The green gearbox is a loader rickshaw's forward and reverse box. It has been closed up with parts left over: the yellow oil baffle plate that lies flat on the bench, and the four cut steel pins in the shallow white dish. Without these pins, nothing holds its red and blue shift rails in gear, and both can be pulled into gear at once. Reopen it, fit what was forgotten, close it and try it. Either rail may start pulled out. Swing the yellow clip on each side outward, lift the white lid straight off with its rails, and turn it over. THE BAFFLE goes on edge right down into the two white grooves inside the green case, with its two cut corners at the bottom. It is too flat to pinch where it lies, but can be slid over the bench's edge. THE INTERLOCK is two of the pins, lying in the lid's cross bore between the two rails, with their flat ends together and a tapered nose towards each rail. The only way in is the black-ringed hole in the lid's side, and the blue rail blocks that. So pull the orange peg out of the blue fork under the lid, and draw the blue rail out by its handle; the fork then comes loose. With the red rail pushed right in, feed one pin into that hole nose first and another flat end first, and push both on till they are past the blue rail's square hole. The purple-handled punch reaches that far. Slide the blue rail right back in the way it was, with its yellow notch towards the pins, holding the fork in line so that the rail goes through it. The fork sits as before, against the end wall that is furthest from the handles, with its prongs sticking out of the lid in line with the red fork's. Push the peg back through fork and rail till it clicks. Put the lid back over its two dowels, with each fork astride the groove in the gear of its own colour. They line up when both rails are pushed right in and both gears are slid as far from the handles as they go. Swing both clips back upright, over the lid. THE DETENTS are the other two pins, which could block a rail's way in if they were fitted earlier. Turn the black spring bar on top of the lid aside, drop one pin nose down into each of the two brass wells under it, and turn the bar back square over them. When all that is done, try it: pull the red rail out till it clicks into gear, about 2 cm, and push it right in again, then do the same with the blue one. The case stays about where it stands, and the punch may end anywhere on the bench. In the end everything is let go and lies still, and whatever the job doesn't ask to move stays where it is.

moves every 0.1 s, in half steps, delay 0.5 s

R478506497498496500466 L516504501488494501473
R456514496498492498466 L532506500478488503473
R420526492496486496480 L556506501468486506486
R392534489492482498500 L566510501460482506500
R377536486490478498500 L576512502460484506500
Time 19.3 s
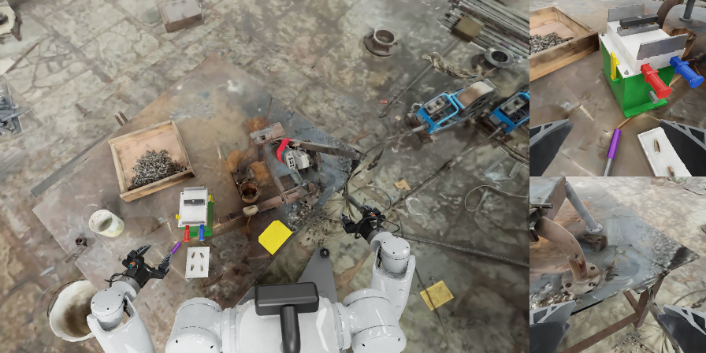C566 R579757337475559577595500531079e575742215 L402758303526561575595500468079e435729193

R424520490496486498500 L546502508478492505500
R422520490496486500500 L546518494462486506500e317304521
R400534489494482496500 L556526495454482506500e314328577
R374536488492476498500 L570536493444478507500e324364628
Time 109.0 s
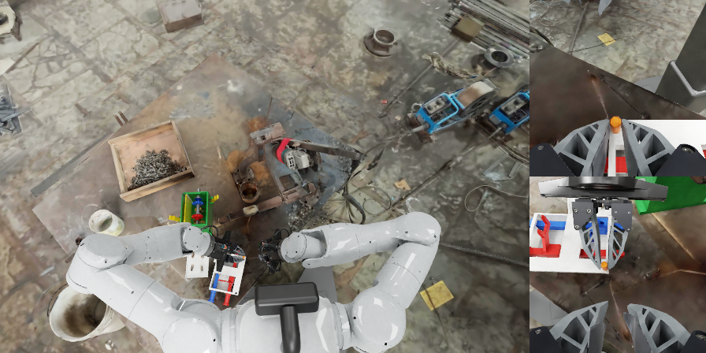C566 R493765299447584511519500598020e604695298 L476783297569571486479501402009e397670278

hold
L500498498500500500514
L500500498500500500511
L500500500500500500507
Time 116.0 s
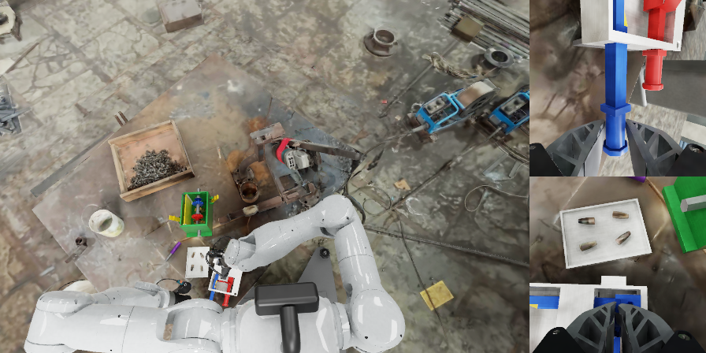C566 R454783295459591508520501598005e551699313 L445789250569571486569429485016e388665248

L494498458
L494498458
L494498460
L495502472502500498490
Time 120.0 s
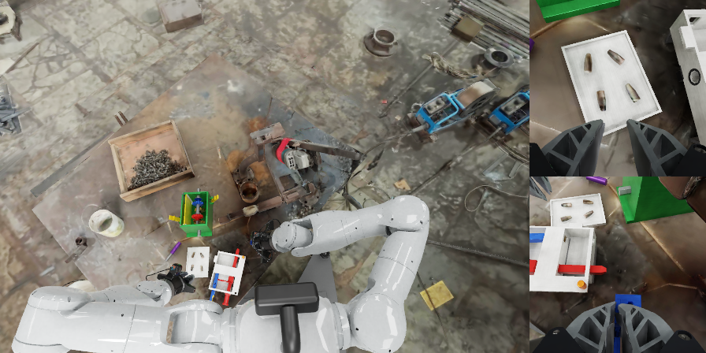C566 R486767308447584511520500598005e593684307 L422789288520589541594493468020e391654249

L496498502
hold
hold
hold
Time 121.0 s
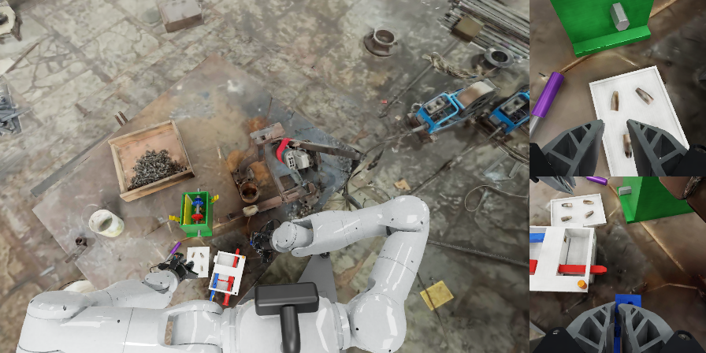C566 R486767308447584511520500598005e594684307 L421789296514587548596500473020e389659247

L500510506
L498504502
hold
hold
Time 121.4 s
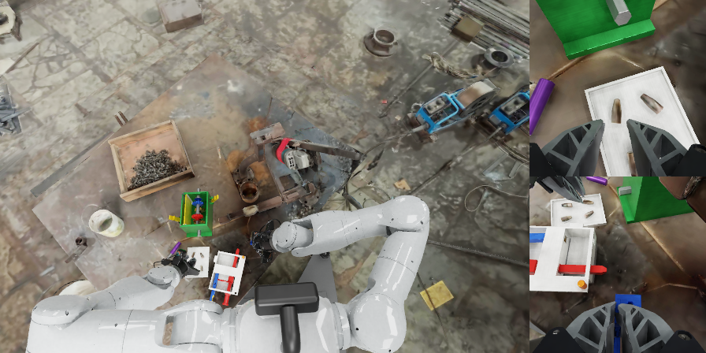C566 R486767308447584511520500598005e594684307 L422795300515587547595500469020e387666245

hold
hold
L500500498500502500480
L500500498500502500480
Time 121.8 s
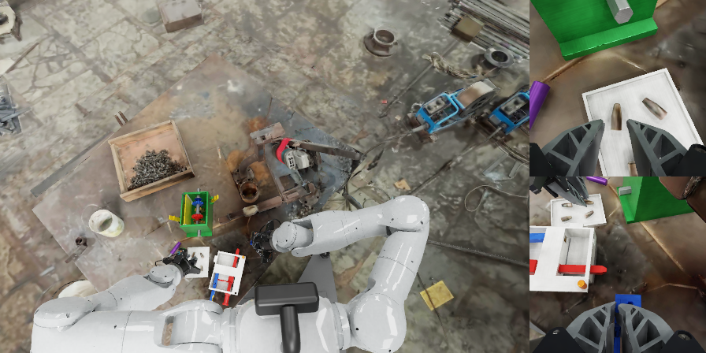C566 R486767308447584511520500598005e594684307 L422797301515587547595500470020e387669244

L500500500500500500492
L498500500500500500492
L498500500500500500492
hold
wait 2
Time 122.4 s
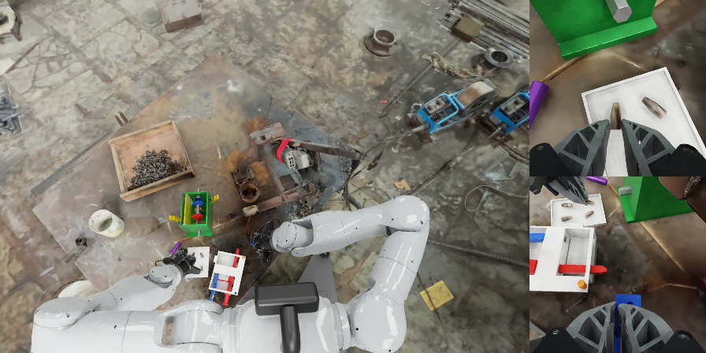C566 R486767308447584511520500598005e594684307 L422797301516587547595500469009e387668244

hold
L500478500
L500456498500502500492
L512462495504526502492
L521480489506548502492
L533494476500564502492
L540498468496574504492
L542490468496576504492
L535484470496576502492
L521484479498578500492
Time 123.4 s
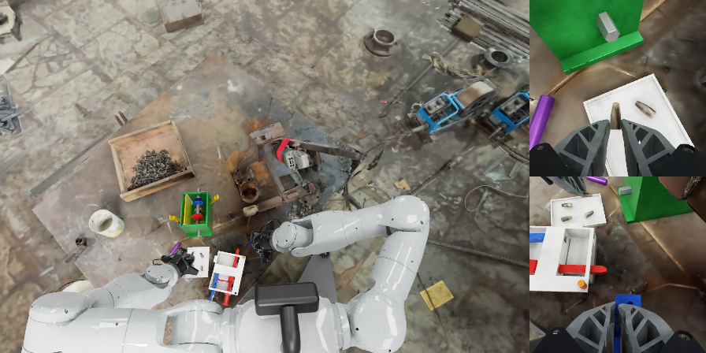C566 R486767308447584511520500598005e594684307 L424791301521586547590501457009e388662247

L507484488500578498492
L496484492502572498492
L496486496502566498492e503504526
L516498495502548500492e501514524
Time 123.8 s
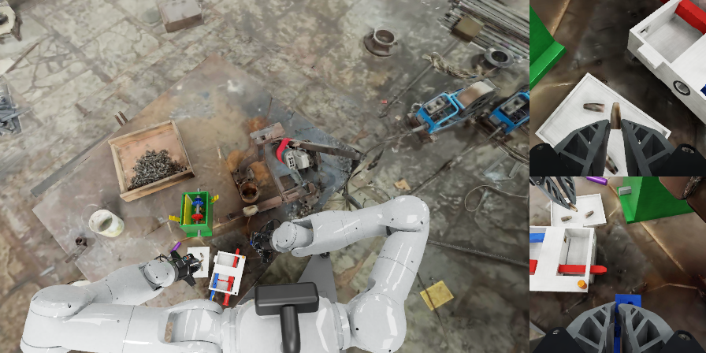C566 R486767308447584511520500598005e594684307 L434789292543587523547500412009e390659250

L530508493502532500492
L539510490500514498492
L532510494
L520506495
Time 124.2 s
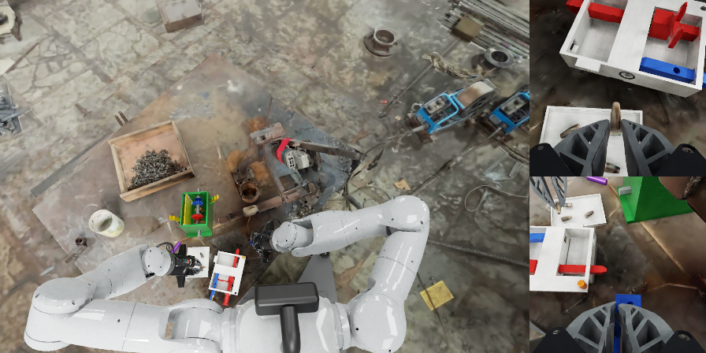C566 R486767308447584511520500598005e594684307 L434785288550586496494499400009e390660253

L512500499
L506500500
L506498500
L504500498
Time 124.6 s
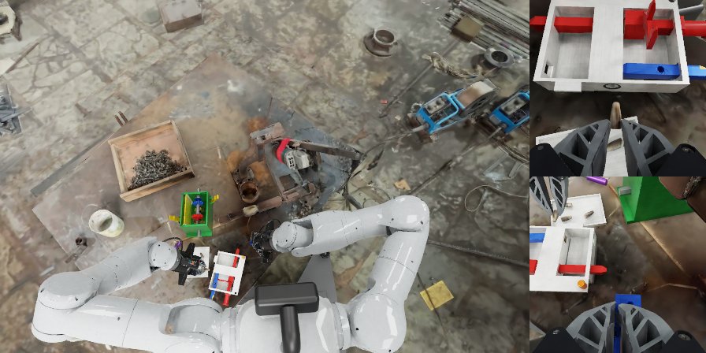C566 R486767308447584511520500598005e594684307 L439788287548587490481500402009e390662256

L504500498
L504498500
L504498500
L504498500
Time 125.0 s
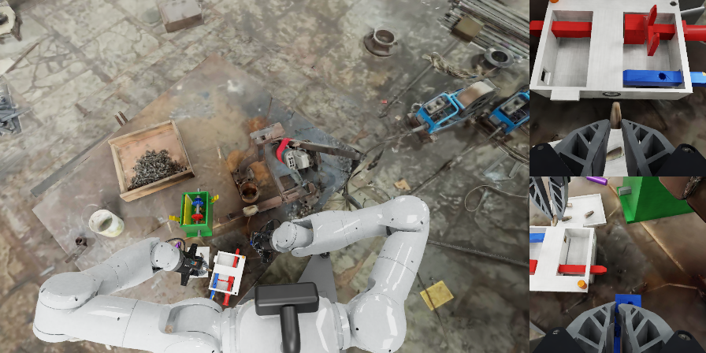C566 R486767308447584511520500598005e594684307 L440788287548587490480500402009e389663256

L504498500
L504498500
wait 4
L506500502
L510500506500502500492
L508500502
L506500498
L508502496
L510502496
L510502496
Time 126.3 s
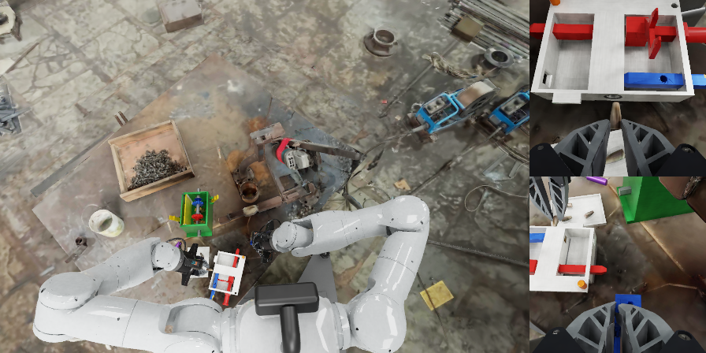C566 R486767308447584511520500598005e594684307 L441788288548587490480500402009e389663256

L508502496
L508502496
L508502496
L510502496
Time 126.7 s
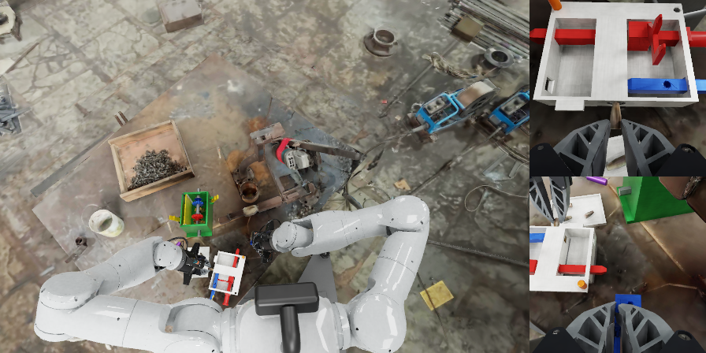C566 R486767308447584511520500598005e594684307 L443788288548587490480500402009e389664256

L508502496
L508502496
L508502496
L510502496
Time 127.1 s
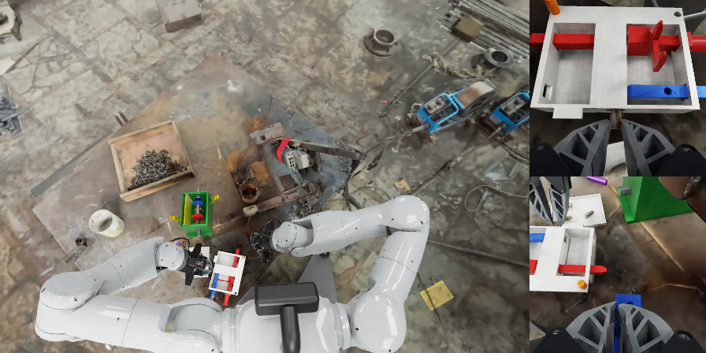C566 R486767308447584511520500598005e594684307 L444788287548587490480500402009e389665256

L508502496
L508502498
L504500498
L502498496
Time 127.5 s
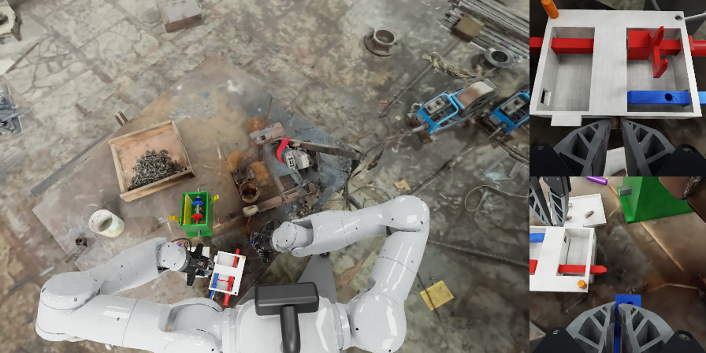C566 R486767308447584511520500598005e594684307 L446788287548587490480500402009e389665256

L502500496
hold
hold
hold
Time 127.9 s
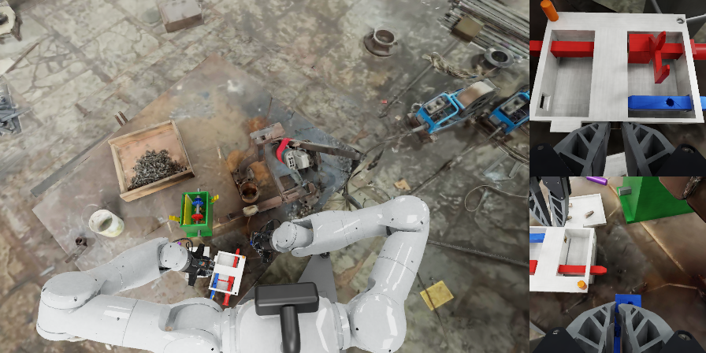C566 R486767308447584511520500598005e594684307 L447788287548587490480500402009e389666256

hold
L502500498498500498514
L500500498498500498510
L498500500500500500506
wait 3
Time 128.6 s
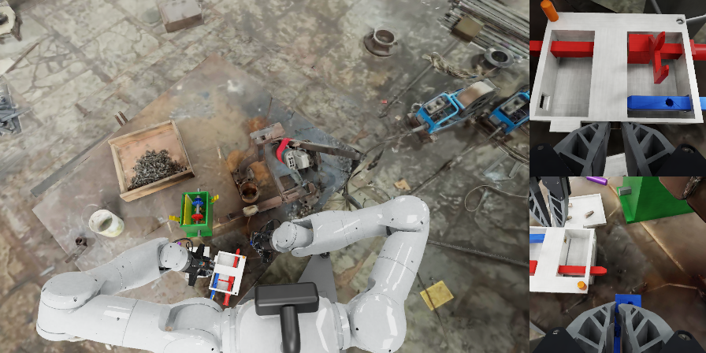C566 R486767308447584511520500598005e594684307 L447788287549587490479500402011e389666256

hold
hold
L492482502
L486462503
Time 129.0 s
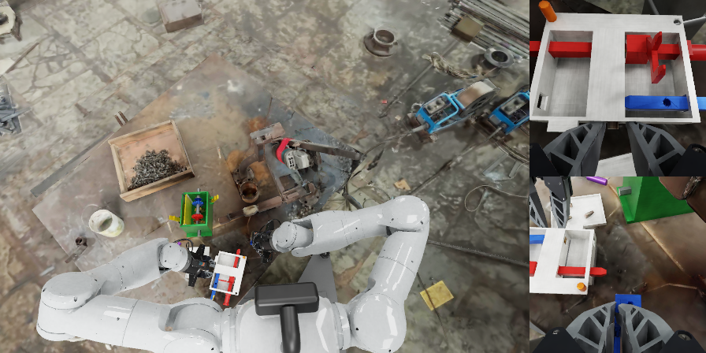C566 R486767308447584511520500598005e594684307 L447788287549587490479500402018e389665256

L477462515502512504500
L471470523506524506500
L462494540509546512500
L455518552513562517500
L461526556513566517500
L461528552511568519500e540496590
L468524545509558514500
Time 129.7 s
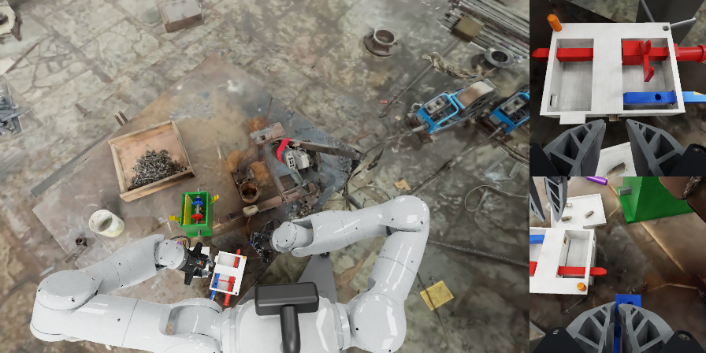C566 R486767308447584511520500598005e594684307 L444782288547587487473500404018e391660257

L474520535507546512500
L481514523506530508500
L489508516504518504500
L494506508502508502500
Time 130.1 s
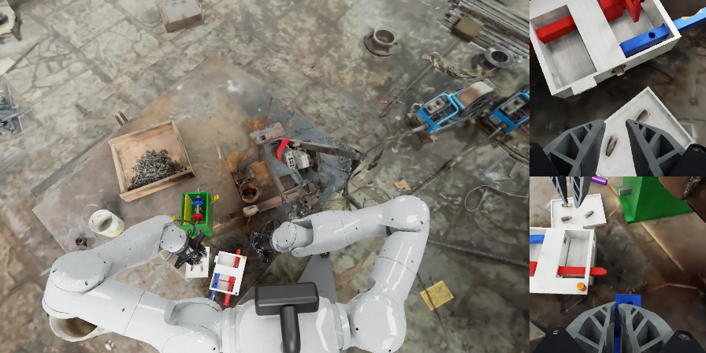C566 R486767308447584511520500598005e594684307 L435785299525594477429503430018e395660269

L498502504
hold
hold
L498516500500496500500
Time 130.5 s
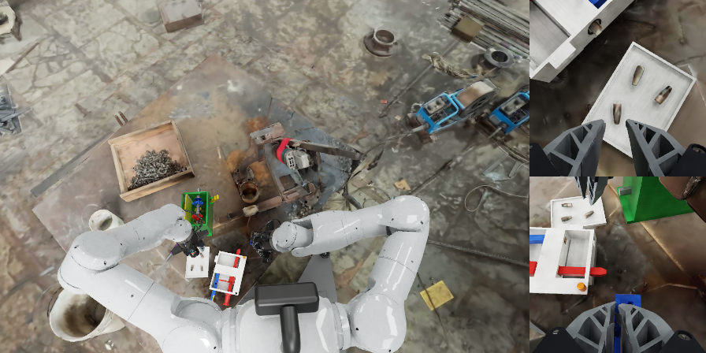C566 R486767308447584511520500598005e594684307 L431788304514596477414500450018e400660278

L498530498
L500536492498496502500
L502536492
L504528494
L502522496
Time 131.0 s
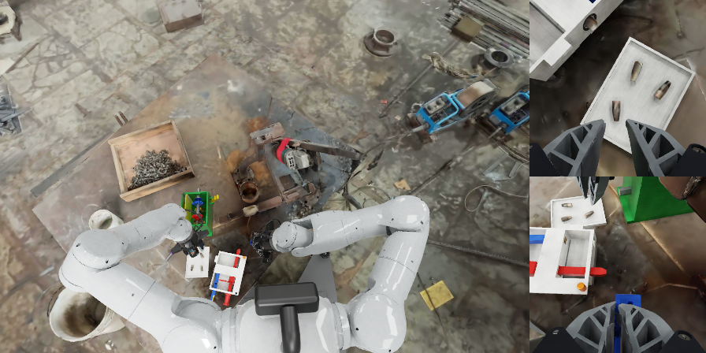C566 R486767308447584511520500598005e594684307 L431789304514596477413501450018e400661279

L500512500
L500504500
L500500502502500500482
L500500500502500500482
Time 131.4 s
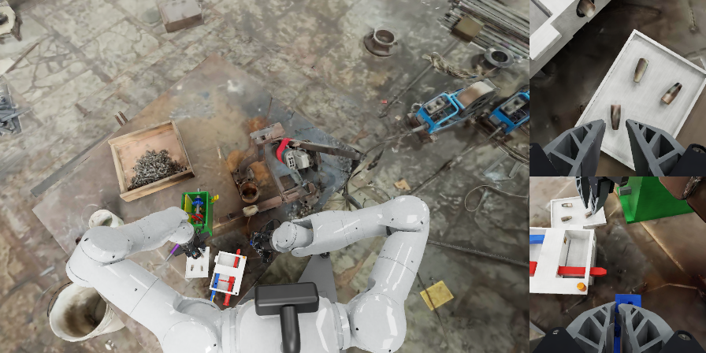C566 R486767308447584511520500598005e594684307 L431796303514596477415500448018e401664282

L500500498500500498493
L500500498500500500493
L498500500500498500493
hold
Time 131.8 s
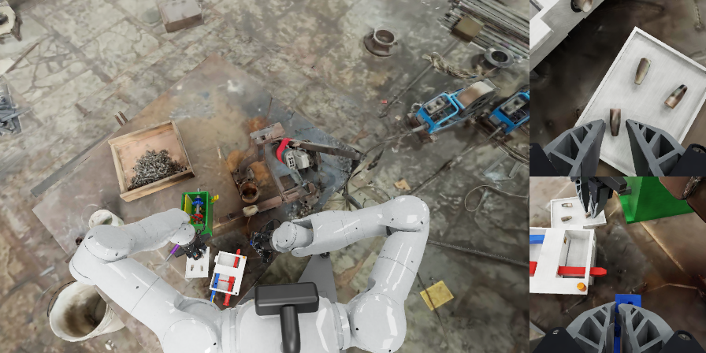C566 R486767308447584511520500598005e594684307 L431797303514596477415500448008e401666283

hold
hold
hold
L500478500
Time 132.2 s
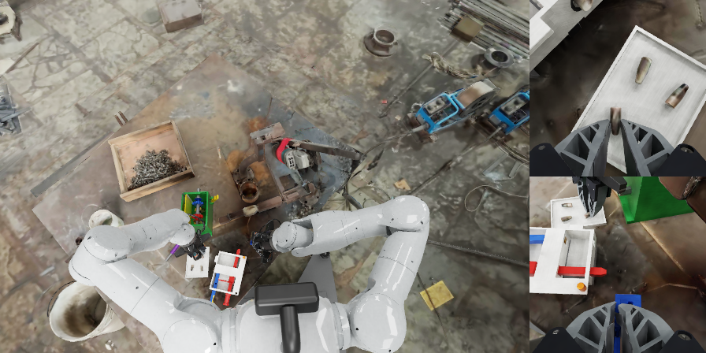C566 R486767308447584511520500598005e594684307 L431797303514596478414500448008e401665282

L500456500
L511450484504478502493
L518454467506456502493
L523466439502444500493
L521476427498438498493
L515486445496434496493e478492425
L505492476498432496493e490488449
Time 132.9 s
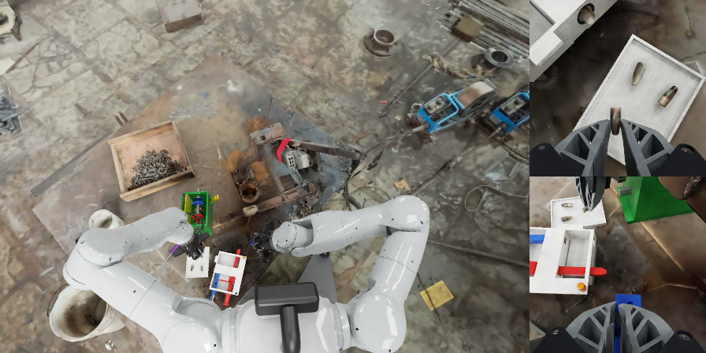C566 R486767308447584511520500598005e594684307 L431791302514597480419500441008e398662275

L511502488498450498493
L529512485498468498493
L537512490500486498493
L533512490
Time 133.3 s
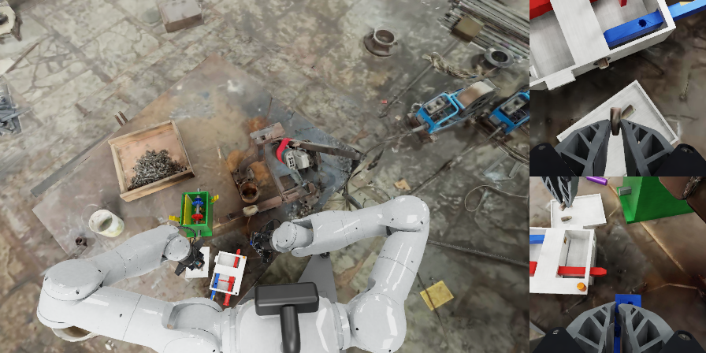C566 R486767308447584511520500598005e594684307 L435786290523597488454500411008e391660260

L518506495
L508502494
hold
hold
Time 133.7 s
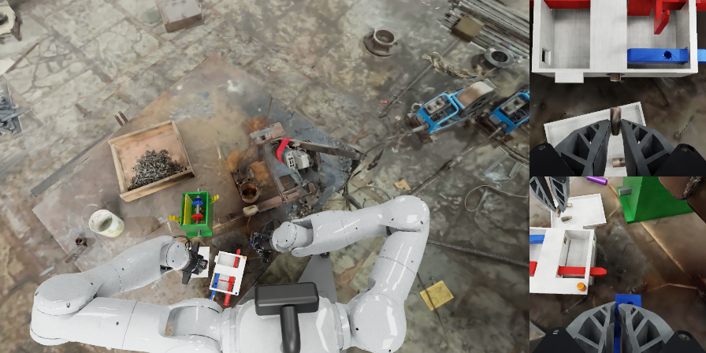C566 R486767308447584511520500598005e594684307 L437787289525597494479500402008e390661254

hold
hold
hold
hold
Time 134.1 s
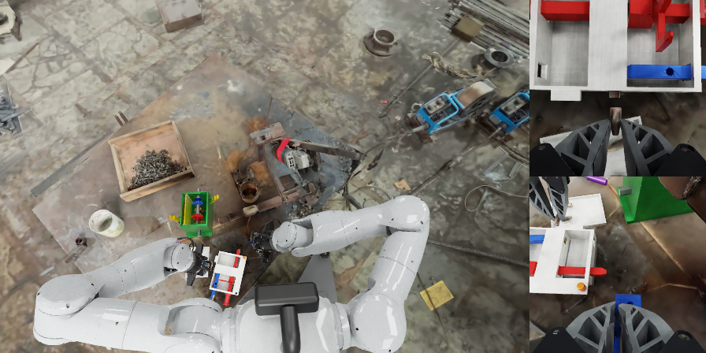C566 R486767308447584511520500598005e594684307 L440788288526596494479500402008e389664254

L508498500
L514498501
L512498499
L508496496
L508492496
L508494498
L508498498
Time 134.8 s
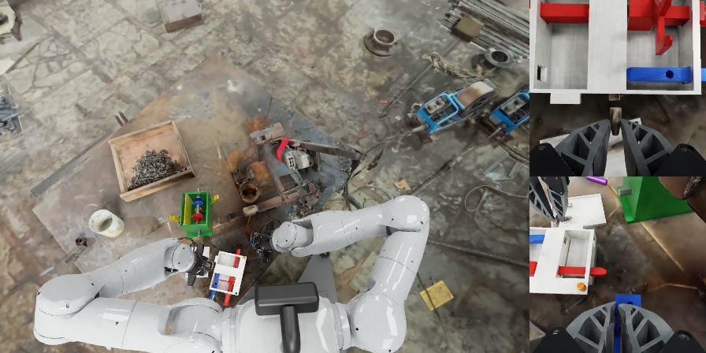C566 R486767308447584511520500598005e594684307 L441788288526596494479500402008e389664254

L506500498
L508502496
L508502496
L510504494
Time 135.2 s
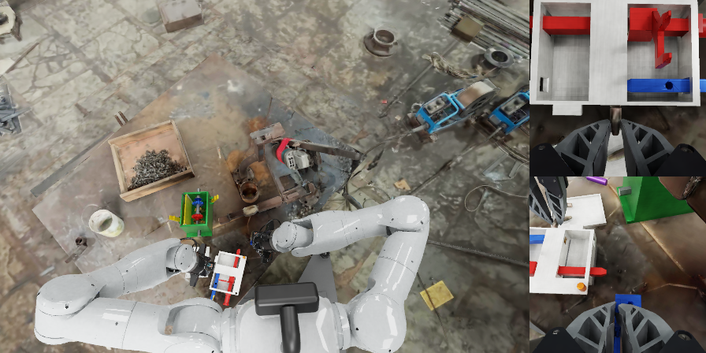C566 R486767308447584511520500598005e594684307 L444787288526596494479500402008e389664254

L510504494
L512504495
L510504494
L510504494
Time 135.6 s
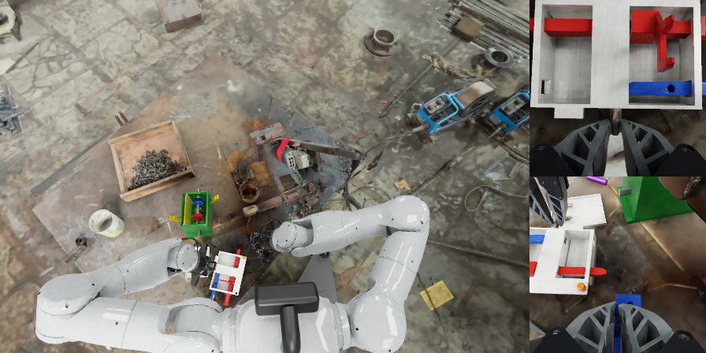C566 R486767308447584511520500598005e594684307 L444787288525597495479500402008e389665255

L508504496
L508502496
L510494492
L506486492498500498493
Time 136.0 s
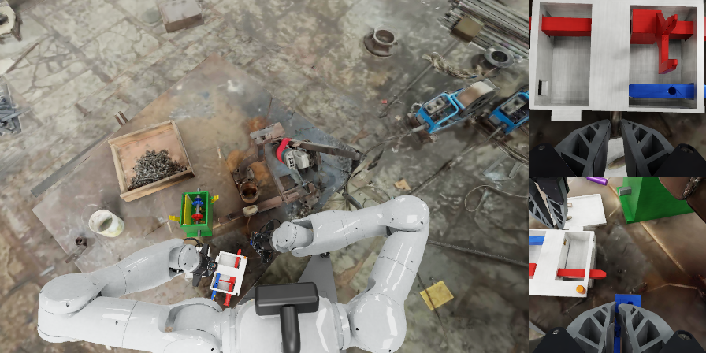C566 R486767308447584511520500598005e594684307 L446788287526596494479500402008e388667255

L504490496
hold
hold
hold
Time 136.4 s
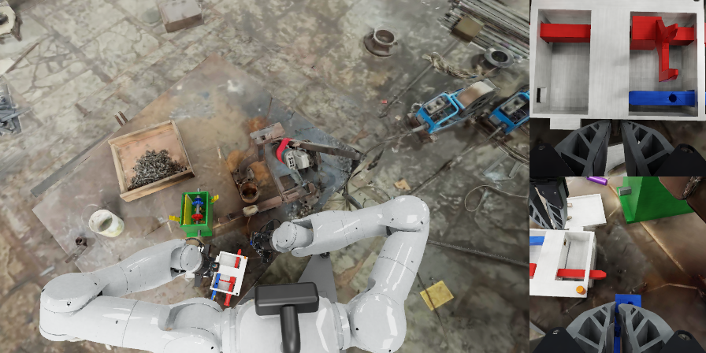C566 R486767308447584511520500598005e594684307 L447788287526596494479500402008e388667255

hold
hold
L500502500
L500506500
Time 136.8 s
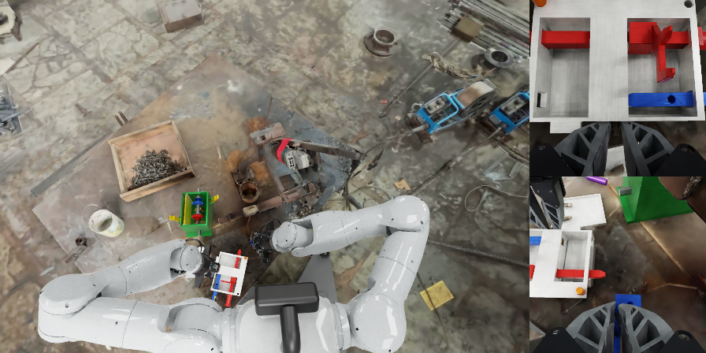C566 R486767308447584511520500598005e594684307 L448787286526596494479499402008e388667255

L498504500500500500514
L498502500500500500511
L498502500500500500507
hold
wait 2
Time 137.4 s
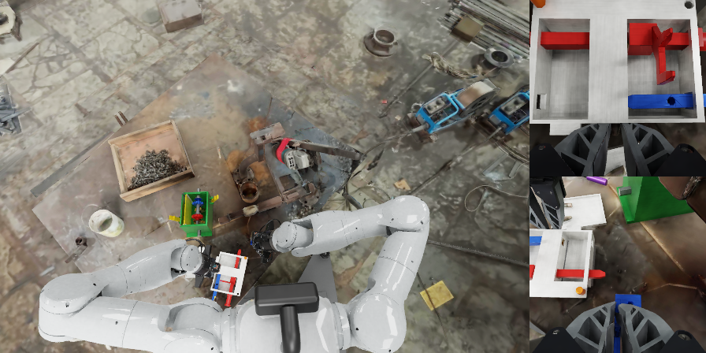C566 R486767308447584511520500598005e594684307 L448787286527596493479499402011e388667255

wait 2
L492482502
L486462503
L480458507504510502515
L471464511506522504515
L467496514508544510508
L465526518511560515500
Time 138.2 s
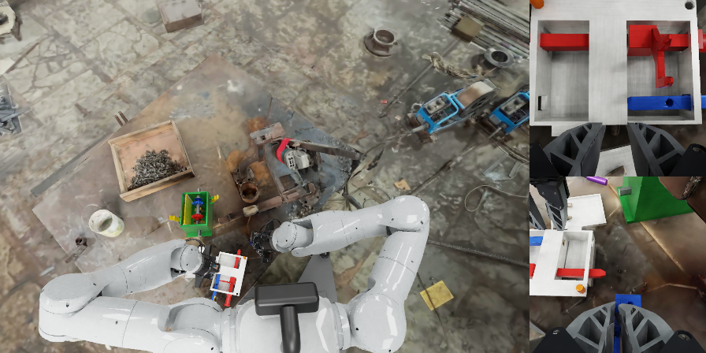C566 R486767308447584511520500598005e594684307 L448787286527596493479499402018e389666255

L441526525508564508500
L414516534504566502500e522474541
L398506547506564502500e522472537
L400500543502566502500
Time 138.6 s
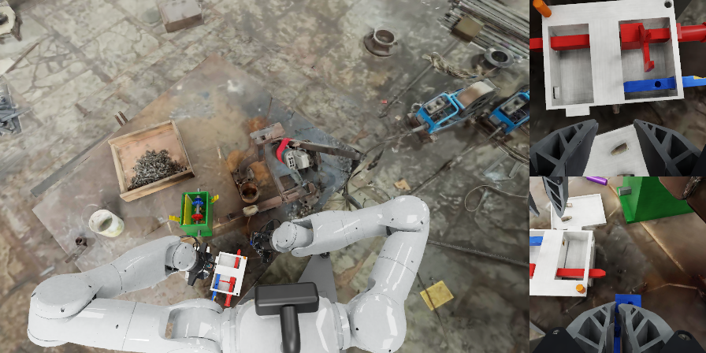C566 R486767308447584511520500598005e594684307 L443781288524597493466501406033e391658255

L418500542500568504500
L436502543502570504500
L454504538502572504500
L458506534502572504500
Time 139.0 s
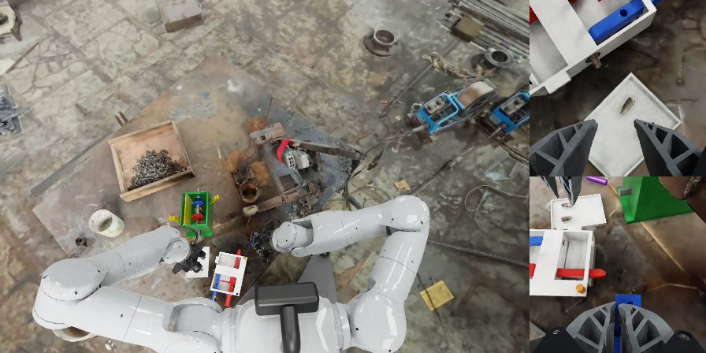C566 R486767308447584511520500598005e594684307 L428784295516598489421506439033e394656263

L464506532500572504500e524496541
L467506530500568504500e534484552
L471504525500558504500
L475506517500546502500
